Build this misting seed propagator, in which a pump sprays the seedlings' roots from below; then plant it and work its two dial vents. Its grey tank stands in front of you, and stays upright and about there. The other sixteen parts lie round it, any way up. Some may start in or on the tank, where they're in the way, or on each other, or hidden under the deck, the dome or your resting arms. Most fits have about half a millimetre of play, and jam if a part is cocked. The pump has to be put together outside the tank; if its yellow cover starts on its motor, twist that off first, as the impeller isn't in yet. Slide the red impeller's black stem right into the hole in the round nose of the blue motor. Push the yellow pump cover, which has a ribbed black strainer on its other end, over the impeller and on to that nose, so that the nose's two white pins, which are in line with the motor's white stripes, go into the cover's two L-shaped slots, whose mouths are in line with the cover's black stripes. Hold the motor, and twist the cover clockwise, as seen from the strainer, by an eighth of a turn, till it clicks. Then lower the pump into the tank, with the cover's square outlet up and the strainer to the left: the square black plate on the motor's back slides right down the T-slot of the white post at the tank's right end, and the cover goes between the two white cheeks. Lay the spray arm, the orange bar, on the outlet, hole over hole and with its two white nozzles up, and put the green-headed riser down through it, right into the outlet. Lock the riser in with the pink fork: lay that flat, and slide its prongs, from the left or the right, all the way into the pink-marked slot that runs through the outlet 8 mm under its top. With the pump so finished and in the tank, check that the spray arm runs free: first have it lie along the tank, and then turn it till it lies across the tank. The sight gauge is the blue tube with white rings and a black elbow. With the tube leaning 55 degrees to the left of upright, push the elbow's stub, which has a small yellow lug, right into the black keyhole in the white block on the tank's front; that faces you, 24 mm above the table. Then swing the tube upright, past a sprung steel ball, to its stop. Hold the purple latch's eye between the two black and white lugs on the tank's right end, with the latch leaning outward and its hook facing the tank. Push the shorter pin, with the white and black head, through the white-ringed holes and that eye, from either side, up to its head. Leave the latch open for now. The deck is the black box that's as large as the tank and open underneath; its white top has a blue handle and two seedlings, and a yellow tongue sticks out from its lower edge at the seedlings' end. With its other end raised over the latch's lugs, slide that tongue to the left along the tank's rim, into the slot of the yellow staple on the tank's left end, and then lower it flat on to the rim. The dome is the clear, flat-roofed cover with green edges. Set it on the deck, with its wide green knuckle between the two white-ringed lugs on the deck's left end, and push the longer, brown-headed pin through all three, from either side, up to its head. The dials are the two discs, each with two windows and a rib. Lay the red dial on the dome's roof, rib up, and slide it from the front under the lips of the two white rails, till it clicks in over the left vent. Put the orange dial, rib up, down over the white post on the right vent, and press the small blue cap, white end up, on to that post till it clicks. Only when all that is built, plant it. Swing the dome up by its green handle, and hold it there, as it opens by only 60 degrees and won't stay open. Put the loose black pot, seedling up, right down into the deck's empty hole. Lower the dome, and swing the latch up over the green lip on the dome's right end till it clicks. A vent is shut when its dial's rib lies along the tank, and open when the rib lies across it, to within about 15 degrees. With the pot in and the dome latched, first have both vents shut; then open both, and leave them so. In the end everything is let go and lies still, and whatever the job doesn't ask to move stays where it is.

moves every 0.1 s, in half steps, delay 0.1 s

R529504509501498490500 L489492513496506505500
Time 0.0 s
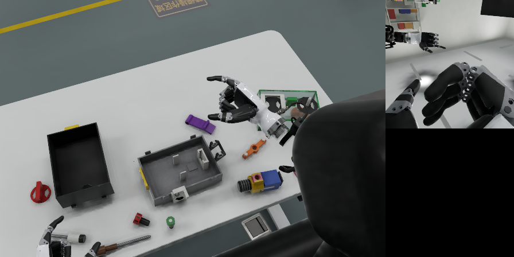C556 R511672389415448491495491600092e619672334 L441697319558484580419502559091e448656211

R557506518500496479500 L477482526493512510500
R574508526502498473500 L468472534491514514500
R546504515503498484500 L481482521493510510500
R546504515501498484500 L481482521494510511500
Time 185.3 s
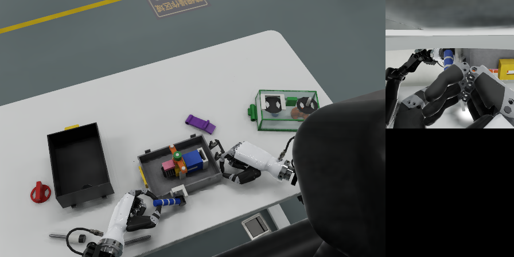C556 R520732372411526462454453575000e613683322 L479724347590508542458499591015e444672247

hold
hold
L512486508493500515490
L525472514484500529490
L530468512487502527490
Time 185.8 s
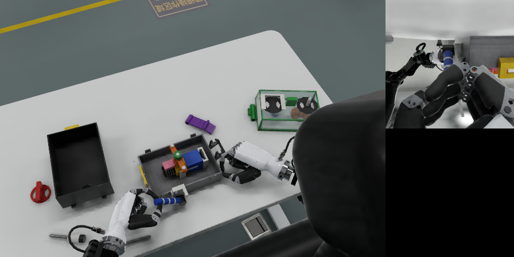C556 R520732373411526463455453576000e613683322 L480722349588520543456500590015e442670248

L532470510493504523490
L532478510493504521490
L532480510494504519490
L532484510492504518490
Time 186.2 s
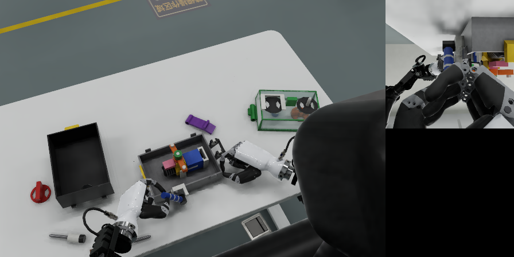C556 R520732373411526463455453576000e613683322 L485718350584537540457499590015e439668251

L534488511492502518490
L527492509496502511490
L523494507498504508490
L520498504494502511490
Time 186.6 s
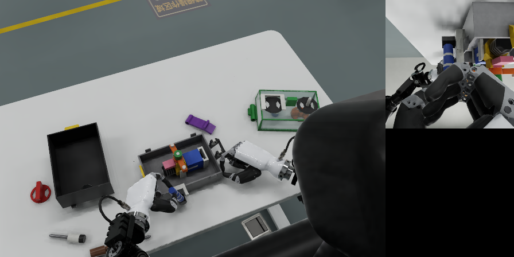C556 R520732373411526463455453576000e613683322 L489717352580547538458498591015e439668256

L522498505494502511490
L520498504496502507490
L518500504496502507490
L516500503498502508490
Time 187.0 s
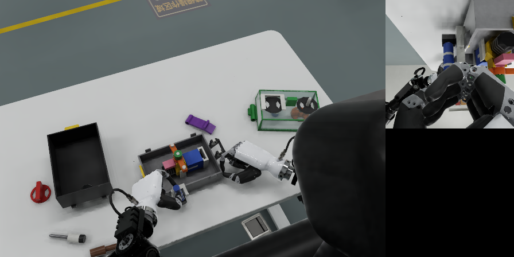C556 R520732373411526463455453576000e613683322 L491716353576553537458498591015e440668260

L514500502
L512502502497502503490
L510502501496502505490
L508502501e510510501
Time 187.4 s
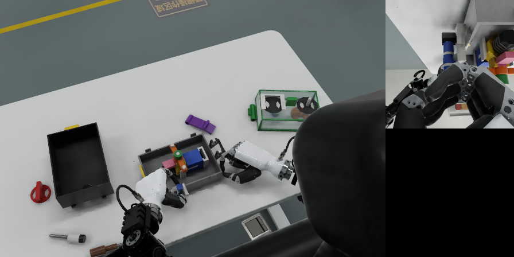C556 R520732373411526463455453576000e613683322 L493716354574556536458497591015e441669261

L506502500e509510497
L505502497
L503502497
hold
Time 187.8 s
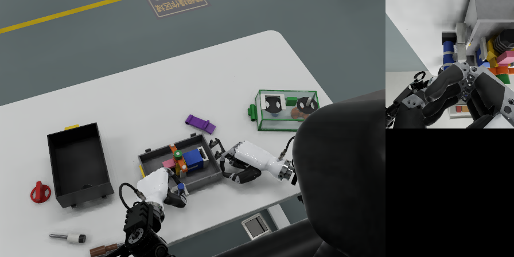C556 R520732373411526463455453576000e613683322 L493716354574557536458497591015e442670262

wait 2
R504500501 L501500498500500500528
R510500503 L498500499500500500528
R524478512 L498500499500500500519
R534462519 L495498503500500500506
R531464521 L495498503
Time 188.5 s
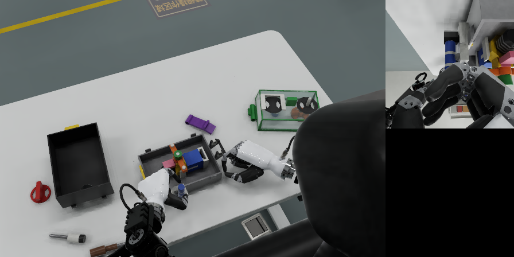C556 R523728373411526461454453575000e616682323 L494716353575557534459498591034e442670261

R517484512 L492482504e502504492
R508496509 L492468506e521524475
R504500506 L500470500
R504500508 L509484492
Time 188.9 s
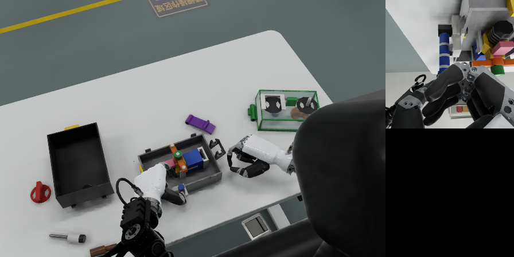C556 R525726374411526461453453575000e619680323 L492711355574558536459496591034e446673258

R504500508 L511490491
R504500508 L508490496
R504500506e505492510 L505490497
R503500505e505492510 L503488499e531518489
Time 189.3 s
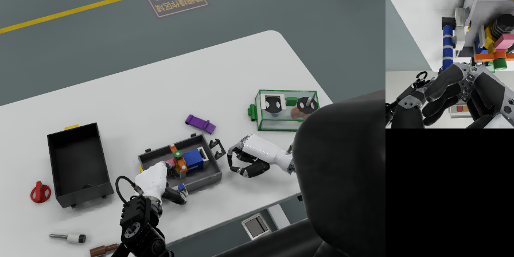C556 R525726374411526462455453576000e619680323 L493708354574557535459498591034e453679254

L503488499
L504488499
L501490503
L502496501
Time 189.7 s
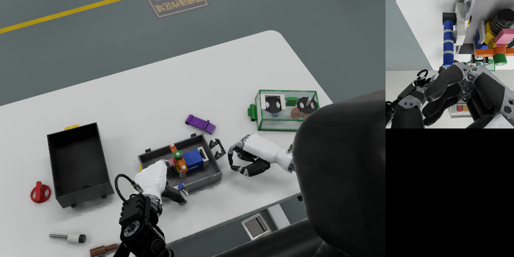C556 R525726375411526462454453575000e619679324 L493706354575557535459498591034e457682253

hold
hold
hold
hold
